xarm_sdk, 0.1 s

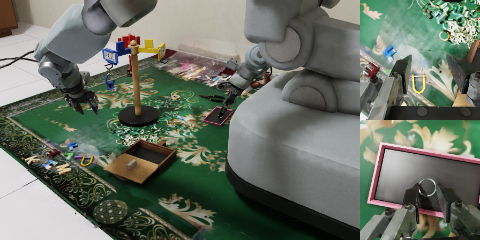R 258 -162 14, 40 15 -90, 35 -94 0, 23. L 479 340 171, 26 -47 -84, -86 -50 1, 47. Camera -365 993 696, 51 -71 -48, -81 -58 -1
right.set_servo_cartesian([257.9, -162.1, 14.4, -179.9, -25.6, 20.2])
right.set_gripper_position(195)
left.set_servo_cartesian([479.3, 339.8, 171.4, 179.0, -32.5, -59.2])
left.set_gripper_position(392)

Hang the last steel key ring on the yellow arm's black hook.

right.set_servo_cartesian([256.3, -163.2, 12.6, -180.0, -25.2, 20.2])
right.set_gripper_position(0)
left.set_servo_cartesian([469.9, 358.6, 141.9, 178.8, -29.1, -58.1])
left.set_gripper_position(398)
